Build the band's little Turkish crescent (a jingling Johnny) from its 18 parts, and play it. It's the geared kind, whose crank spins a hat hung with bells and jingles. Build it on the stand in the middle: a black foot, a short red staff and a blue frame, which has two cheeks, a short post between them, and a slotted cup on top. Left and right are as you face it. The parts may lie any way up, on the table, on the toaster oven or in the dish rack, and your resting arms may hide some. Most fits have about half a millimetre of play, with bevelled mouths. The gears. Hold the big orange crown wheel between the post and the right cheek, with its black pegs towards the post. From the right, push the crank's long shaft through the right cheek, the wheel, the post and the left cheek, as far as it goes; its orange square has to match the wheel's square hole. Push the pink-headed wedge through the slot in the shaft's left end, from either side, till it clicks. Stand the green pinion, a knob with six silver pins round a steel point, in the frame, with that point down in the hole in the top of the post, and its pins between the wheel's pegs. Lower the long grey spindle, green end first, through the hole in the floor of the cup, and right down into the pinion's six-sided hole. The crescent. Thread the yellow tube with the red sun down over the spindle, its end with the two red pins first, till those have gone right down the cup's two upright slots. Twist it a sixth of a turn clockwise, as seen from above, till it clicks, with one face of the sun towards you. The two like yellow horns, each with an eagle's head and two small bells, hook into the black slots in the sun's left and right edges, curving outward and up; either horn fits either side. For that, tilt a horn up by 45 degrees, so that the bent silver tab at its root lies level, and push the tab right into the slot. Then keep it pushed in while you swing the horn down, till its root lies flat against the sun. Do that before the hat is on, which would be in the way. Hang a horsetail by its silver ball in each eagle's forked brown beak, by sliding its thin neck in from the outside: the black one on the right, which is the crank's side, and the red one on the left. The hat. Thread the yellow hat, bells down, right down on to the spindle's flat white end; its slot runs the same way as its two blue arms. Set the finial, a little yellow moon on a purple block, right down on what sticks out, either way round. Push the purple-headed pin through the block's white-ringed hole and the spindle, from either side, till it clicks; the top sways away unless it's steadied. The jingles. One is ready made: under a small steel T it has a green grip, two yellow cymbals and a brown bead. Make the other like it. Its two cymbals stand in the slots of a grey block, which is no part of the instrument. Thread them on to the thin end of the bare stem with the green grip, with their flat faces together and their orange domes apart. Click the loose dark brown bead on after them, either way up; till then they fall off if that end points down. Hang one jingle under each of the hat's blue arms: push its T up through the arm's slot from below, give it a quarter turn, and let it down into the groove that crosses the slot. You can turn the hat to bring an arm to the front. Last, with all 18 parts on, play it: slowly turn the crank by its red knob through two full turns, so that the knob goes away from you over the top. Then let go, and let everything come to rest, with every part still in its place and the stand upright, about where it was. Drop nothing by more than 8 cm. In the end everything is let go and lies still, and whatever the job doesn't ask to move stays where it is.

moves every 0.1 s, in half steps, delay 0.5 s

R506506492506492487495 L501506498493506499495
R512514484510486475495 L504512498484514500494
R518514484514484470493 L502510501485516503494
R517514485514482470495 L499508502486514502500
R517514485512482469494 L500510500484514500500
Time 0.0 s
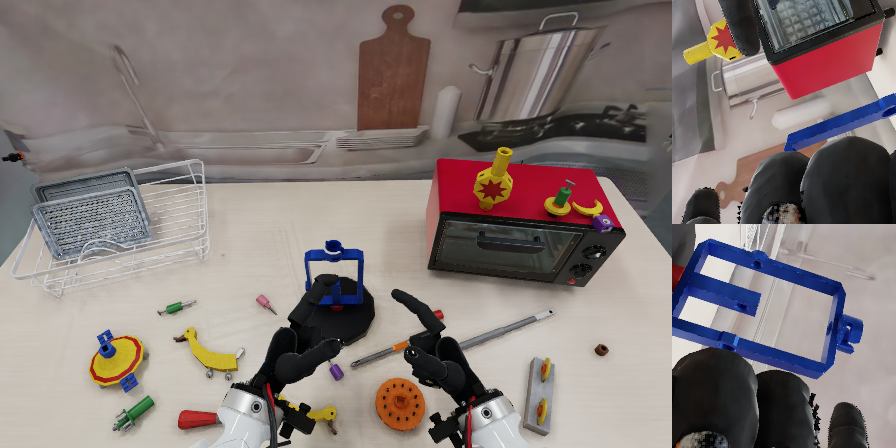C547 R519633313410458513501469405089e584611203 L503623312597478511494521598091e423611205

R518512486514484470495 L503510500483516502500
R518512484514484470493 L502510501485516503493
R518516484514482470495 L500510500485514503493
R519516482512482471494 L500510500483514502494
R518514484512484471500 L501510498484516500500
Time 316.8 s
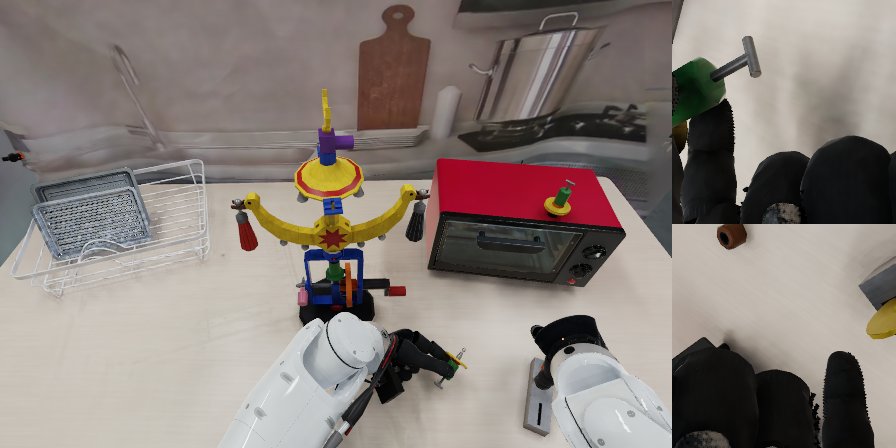C547 R592661315504600497458499409055e608596211 L546661314592509461513585550014e455615241

R501516498
R500514500
R500508500500500500476
R500502500500500500476
R500500500500500500492
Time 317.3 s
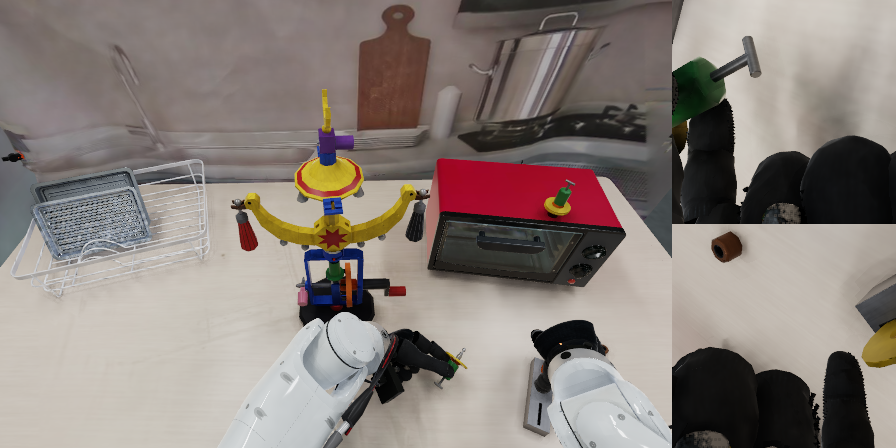C547 R592663315505600497457499410055e607597211 L546661314592509461513585550014e455615241

hold
hold
hold
hold
hold
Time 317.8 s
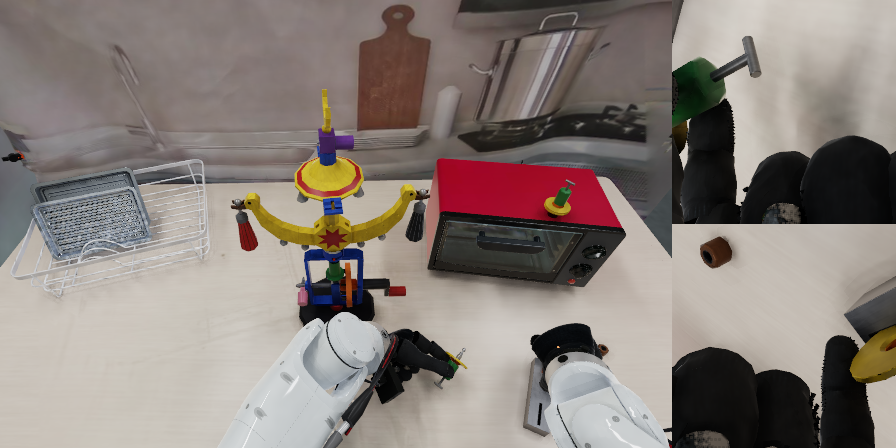C547 R592665315505600497457499410037e607597211 L546661314592509461513585550014e455615241

hold
hold
R500490500
R500478500
R502466501
R503462500
R503476500
R500490500
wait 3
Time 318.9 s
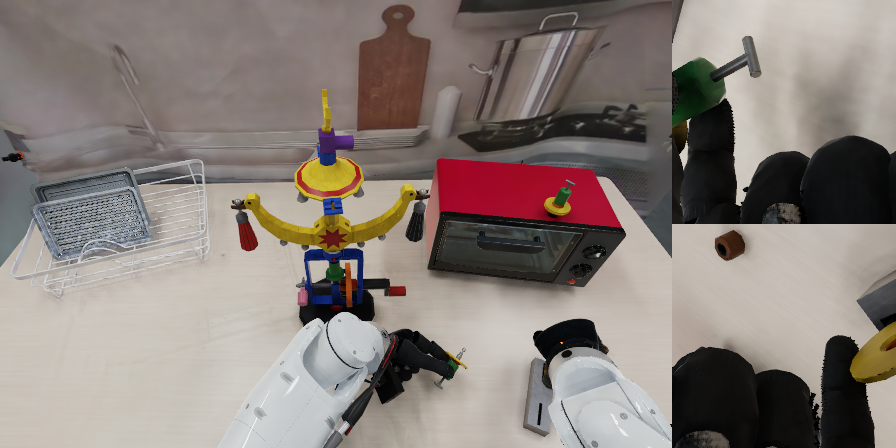C547 R592660315505600497457499410037e608596211 L546661314592509461513585550014e455615241

hold
R493498502500508513500
R483498505503518525500
R480494509505522529500
R478492508505522529500
R480490509505522527500
R480492509503522528500
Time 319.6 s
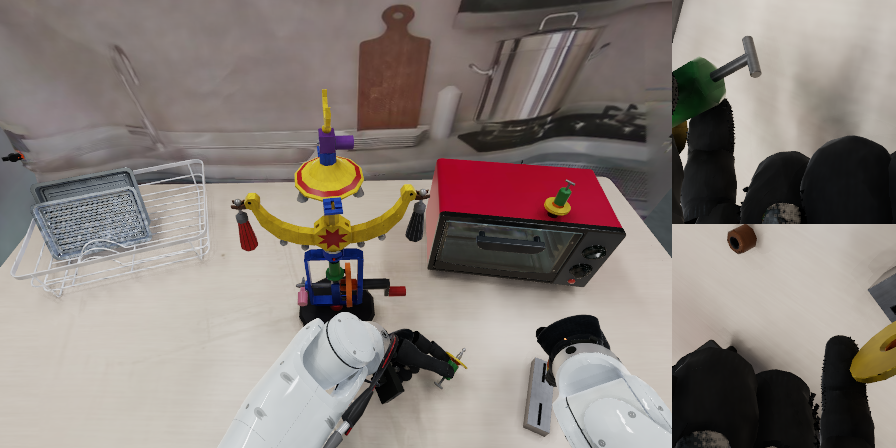C547 R592659315501600496455497411037e607596210 L546661314592509461513585550014e455615241

R479492511505522529500
R480492512505522529500
R480492509505522529500
R480492509503522528500
R480492509503522528500
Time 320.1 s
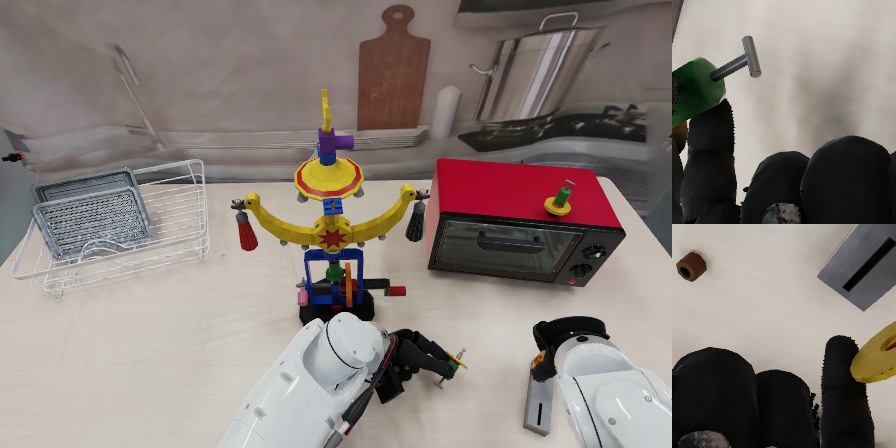C547 R586658316477597501442487420037e602601209 L546661314592509461513585550014e455615241

R480492509505524529500
R480492509505524529500
R480492509505522529500
R481492511503522528500
R483494509503522528500
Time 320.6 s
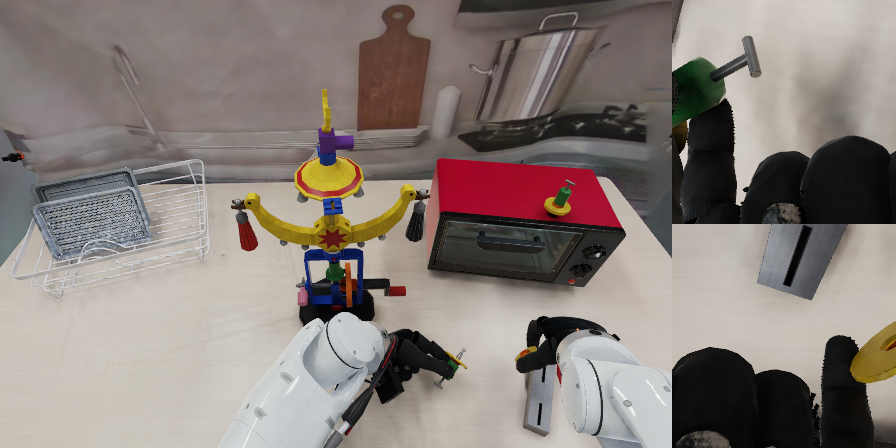C547 R581657317453588510433472431037e595606208 L546661314592509461513585550014e455615241

R480494509505522529500
R481494508503524528500
R481494508503524528500
R480494509505522529500
R480494509505522529500
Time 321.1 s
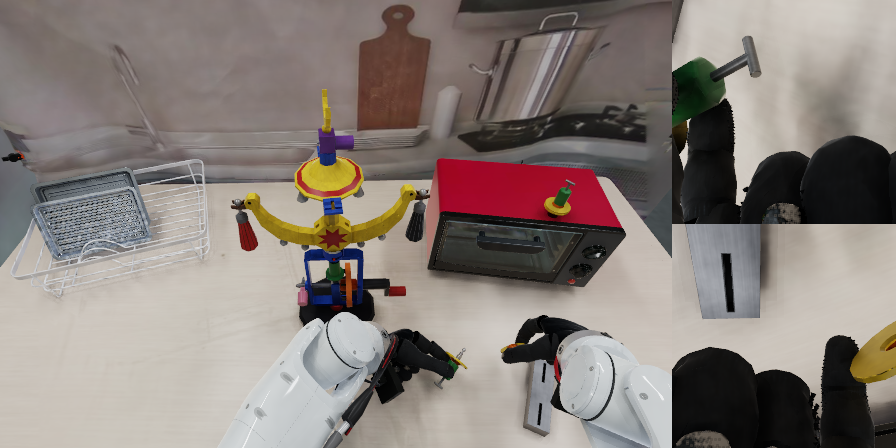C547 R575656319435573523430455444037e585611207 L546661314592509461513585550014e455615241

R481496508503522528500
R481496508503522528500
R481496508503524528500
R481496508503524528500
R481496508503522528500
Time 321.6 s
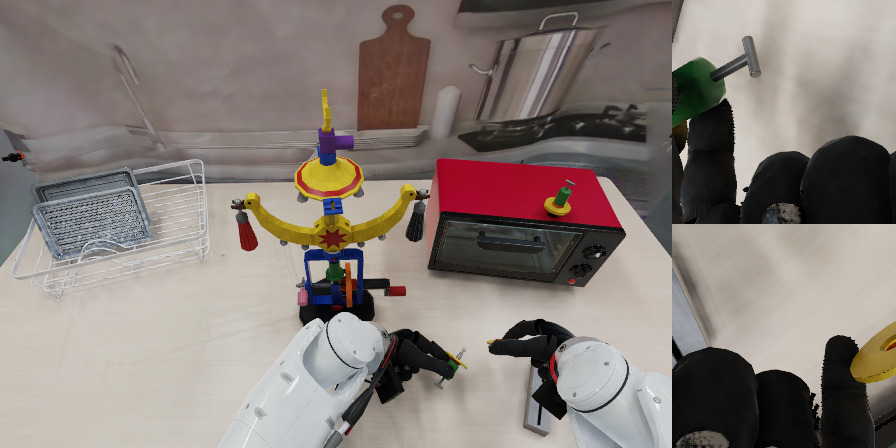C547 R569655321425553539434438456037e574615206 L546661314592509461513585550014e455615241

R481496508502522530500
R481496508502522530500e427502509
R481496505503522525500e427498509
R482498504503518522500
R489498501502512517500
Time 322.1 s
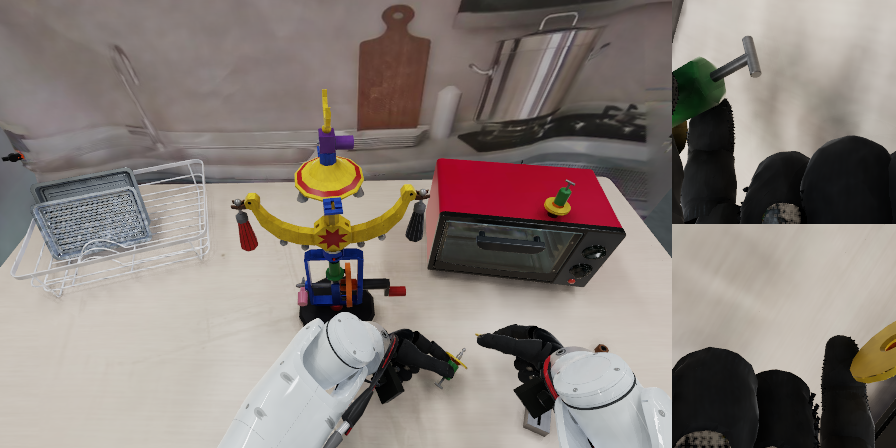C547 R562654322423529557446422467037e559617205 L546661314592509461513585550014e455615241

R494504498501506508500
R494506495
R491508493500504503500
R489508491
R491506493
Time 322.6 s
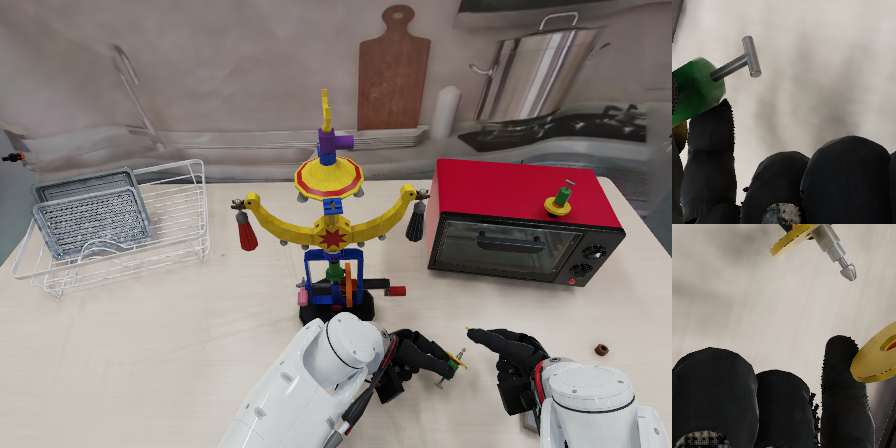C547 R558653323429512569460413473037e546617206 L546661314592509461513585550014e455615241

R495502496
R496500499
R496498502
hold
hold
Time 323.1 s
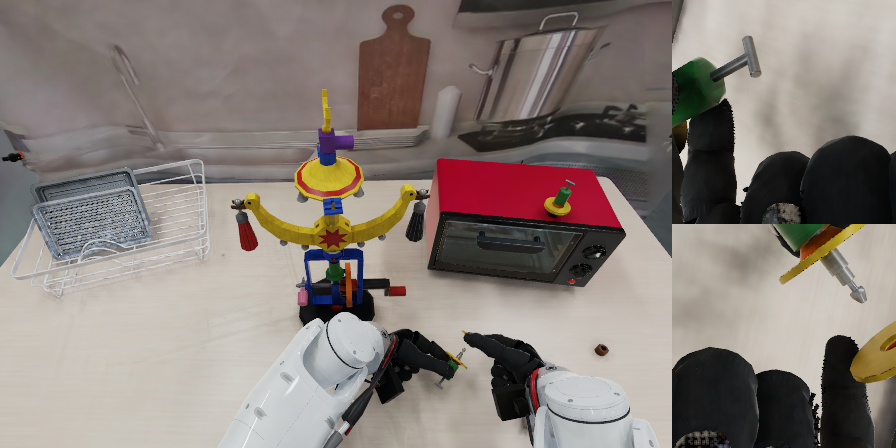C547 R556654322430510571461412474037e542616205 L546661314592509461513585550014e455615241

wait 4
R497504495499502502500
R493508489
R493510489502502501500
R493508489
R493510489e511496483
R496508492e518500486
R495508491
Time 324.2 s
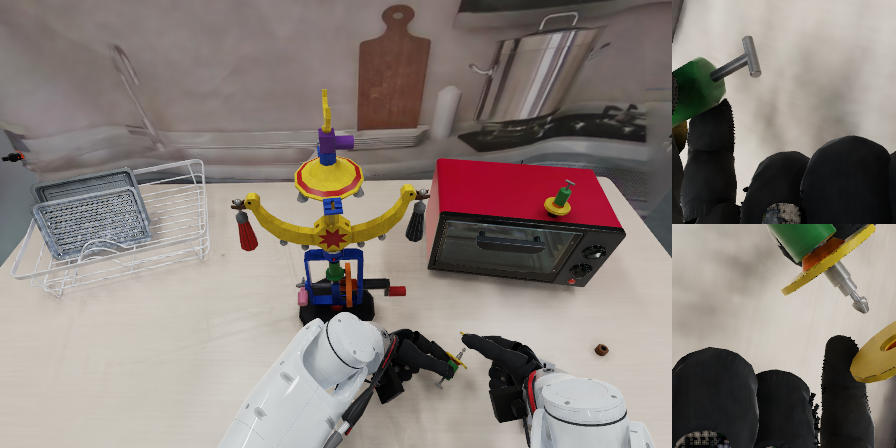C547 R555655321431510571461412474037e541616204 L546661314592509461513585550014e455615241

R493508489
R493506492
R497504498
hold
hold
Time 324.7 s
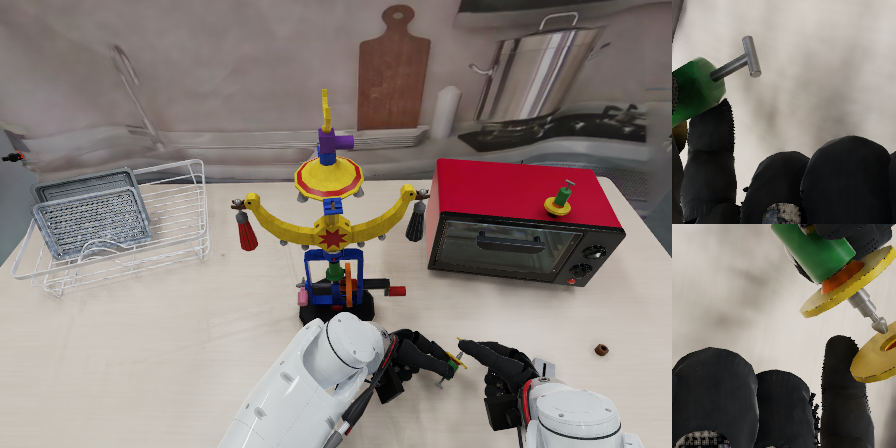C547 R554656319431509572461412474037e541615201 L546661314592509461513585550014e455615241

hold
R497504495
R493506492
R490506490497500500500
R489506491e511498489
R489506491e516498487
R491508488497498500500
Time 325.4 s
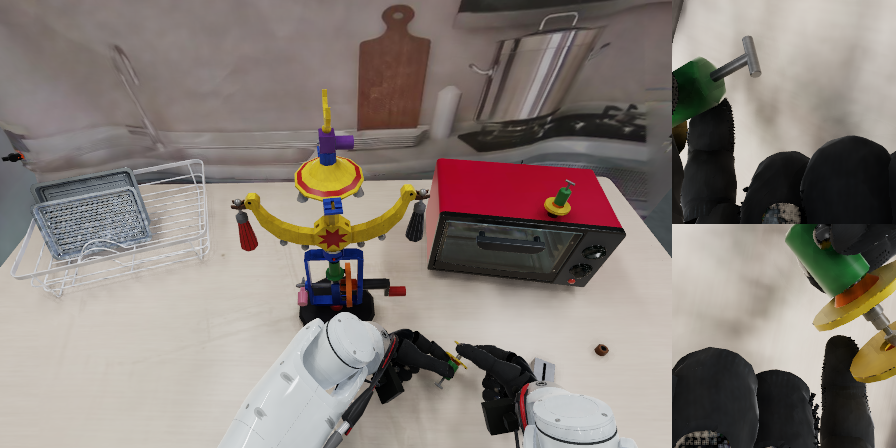C547 R553657318431509572461412474037e541614200 L546661314592509461513585550014e455615241

R493504492
hold
hold
hold
hold
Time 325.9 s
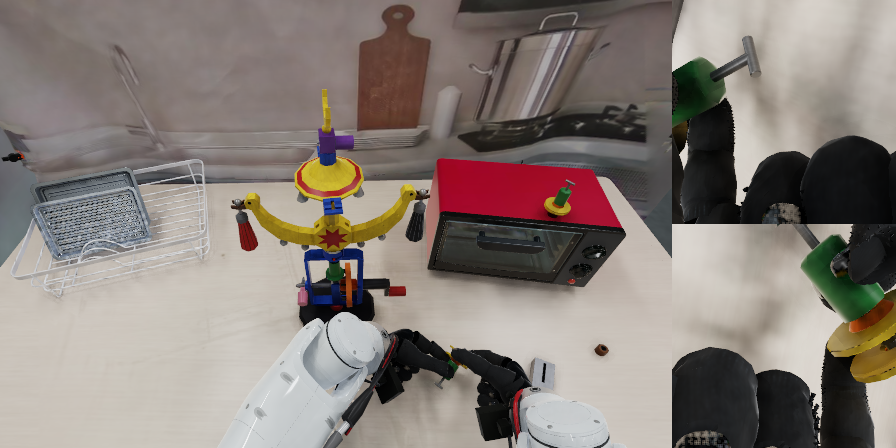C547 R550658316431510572461411475037e542614198 L546661314592509461513585550014e455615241

R500502497
R498504496
R497502498500500500522
R498502499500500500522
R500500500500500500510
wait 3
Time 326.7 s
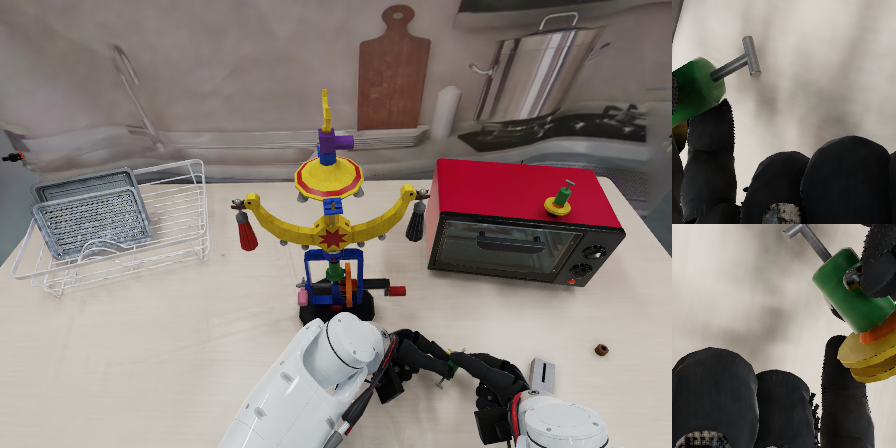C547 R550659316431510571462411475044e542613197 L546661314592509461513585550014e455615241

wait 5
R518498481
R537496463
R557494461500498490500
R562488467501494483500
R560486486500488474500e559498483
R558488500499486469500e568502495
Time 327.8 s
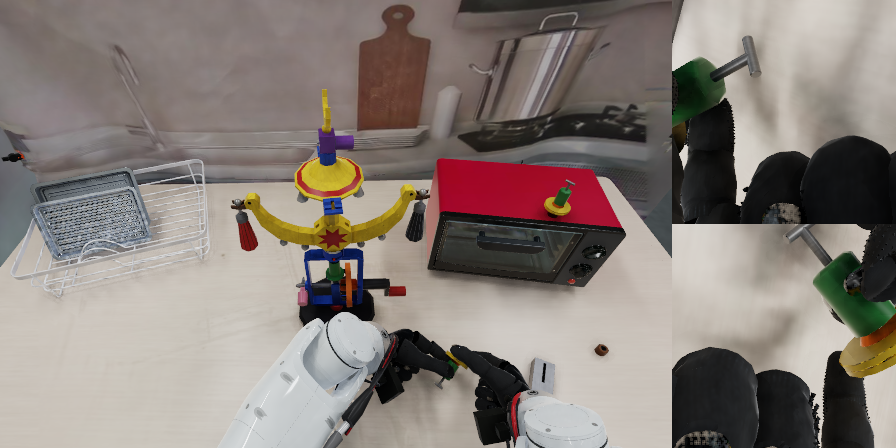C547 R550658315430509571462411475054e543613196 L546661314592509461513585550014e455615241

R557494509500486467496
R554498509502484468500
R557504512500484467500
R561510513502486466500
R560510514503484467500
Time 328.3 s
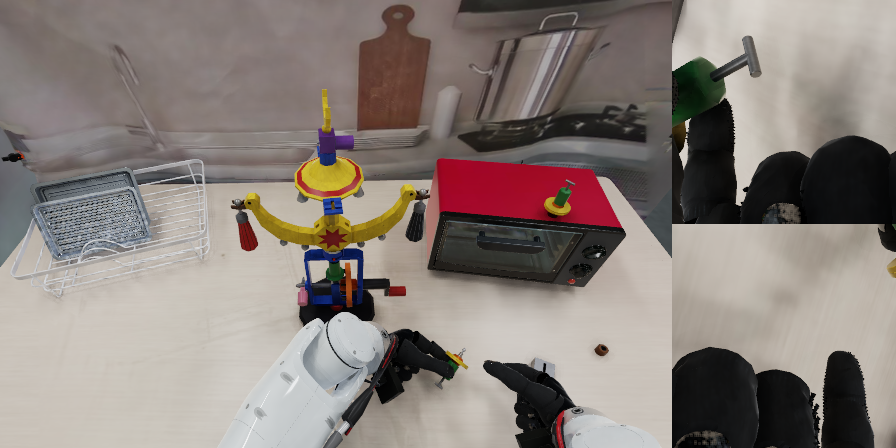C547 R565656309428522566449419472054e553611191 L546661314592509461513585550014e455615241

R560512512500484467500
R561510513500486467494
R560508514500486467494
R558506513500484467500
R558504513500484467500
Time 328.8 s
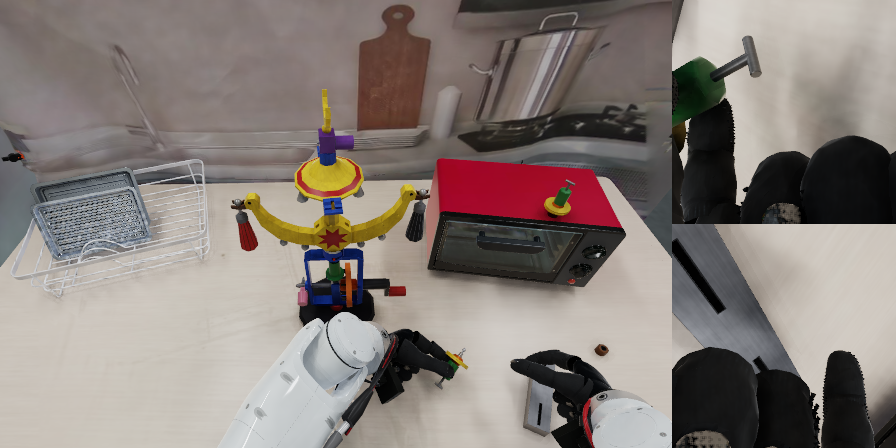C547 R578657311429540557434435463053e566611192 L546661314592509461513585550014e455615241

R558506513500484467500
R557506515500484467500
R556510513500484467495
R556510513502484468495
R532508508501492483500
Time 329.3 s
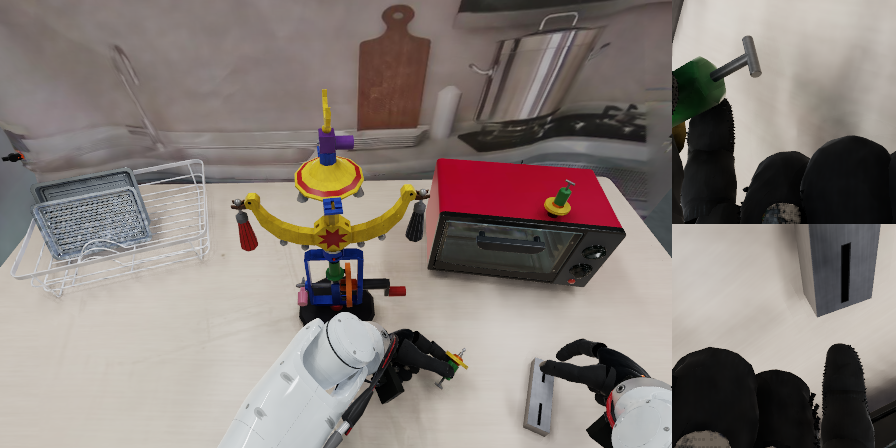C547 R595659314438563547422459452046e579609195 L546661314592509461513585550014e455615241

R528506507500494484500
R531506509501490480500e528488510
R534506509501490480500e528486510
R518506504500494487500
R513506503499494492500
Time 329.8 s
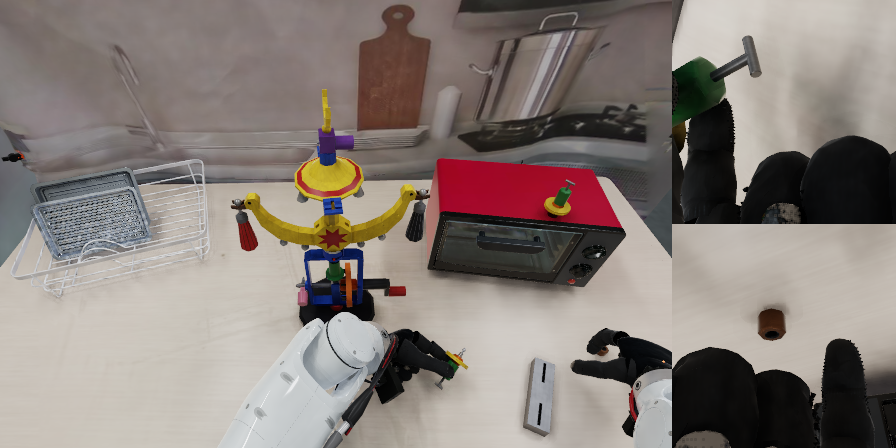C547 R608661317451577541421480442041e588607198 L546661314592509461513585550014e455615241

R515504504500494490500
R519502505499496489500
R512502504499496492500
R512502504501496493500
R512502504501496493500
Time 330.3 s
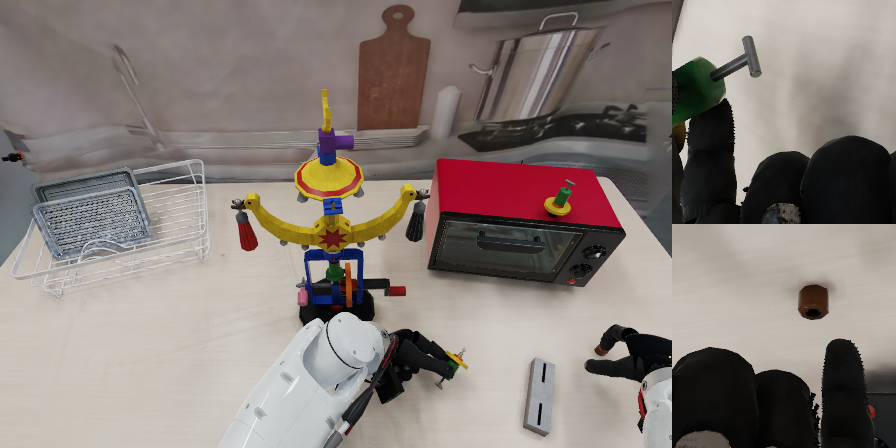C547 R614662318459583538423491437041e592605199 L546661314592509461513585550014e455615241

R513502506499496492500
R509502505501496493500
hold
hold
hold
